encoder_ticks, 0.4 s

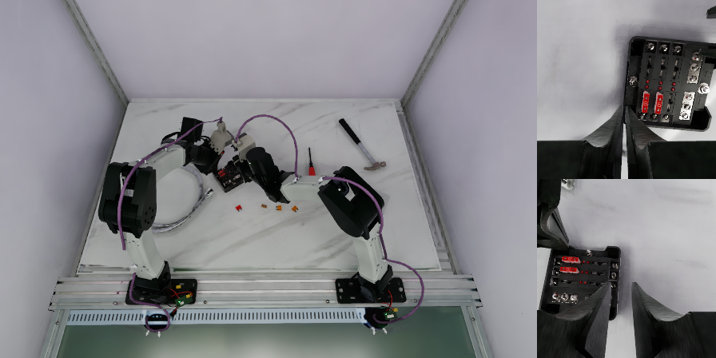R joints 47 118 70 25 9 2, 398 86 67, 73 56 -40, 62 -79 2, 22. L joints -12 107 69 -22 20 32, 405 179 41, 39 -44 -81, -76 -65 -2, 4. Camera -169 5 945, 50 -1 -86, -1 -100 1
2578,3393,2839,2330,2150,2075,22,1911,3261,2836,1795,2280,2413,4

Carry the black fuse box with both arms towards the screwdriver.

2583,3449,2868,2392,2173,2093,22,1911,3262,2836,1788,2281,2405,0
